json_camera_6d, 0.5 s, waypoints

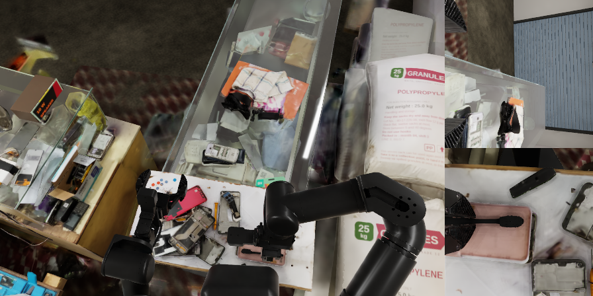R 143 344 1072, 1 48 87, 10 -87 48, 9. L -184 77 1098, 15 -72 68, 99 14 -7, 105. Camera 1134, -2 -48 -87
{"right": {"position": [0.143, 0.344, 1.072], "rotation": [-0.995, -0.079, 0.060, 0.098, -0.871, 0.481], "gripper": 0.009}, "left": {"position": [-0.184, 0.077, 1.098], "rotation": [0.046, -0.682, -0.730, 0.987, 0.142, -0.070], "gripper": 0.105}}

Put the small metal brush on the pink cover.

{"right": {"position": [0.142, 0.347, 1.076], "rotation": [-0.995, -0.080, 0.060, 0.099, -0.871, 0.482], "gripper": 0.024}, "left": {"position": [-0.184, 0.077, 1.098], "rotation": [0.046, -0.682, -0.730, 0.987, 0.142, -0.070], "gripper": 0.105}}
